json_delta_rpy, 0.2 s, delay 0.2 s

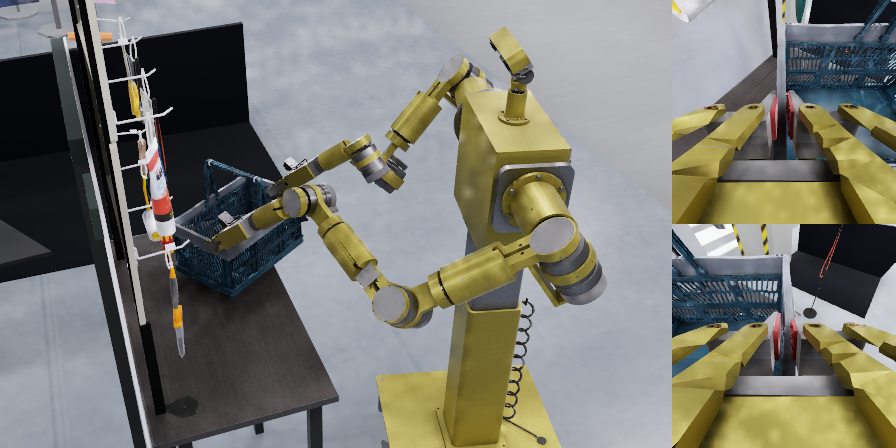R 545 -249 164, 59 -50 -64, -65 -76 -1, 8. L 707 -11 164, 58 -51 -64, -66 -75 1, 8. Base. Camera 561 1557 1283, -8 -82 -56, -99 10 0

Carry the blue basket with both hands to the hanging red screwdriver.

{"right": {"position": {"x": -6.7, "y": -1.7, "z": 7.2}, "rotation": {"roll": 0.2, "pitch": 0.2, "yaw": 0.1}, "grip": 0.00}, "left": {"position": {"x": -6.7, "y": -1.6, "z": 7.2}, "rotation": {"roll": 0.3, "pitch": 0.1, "yaw": 0.0}, "grip": 0.00}}
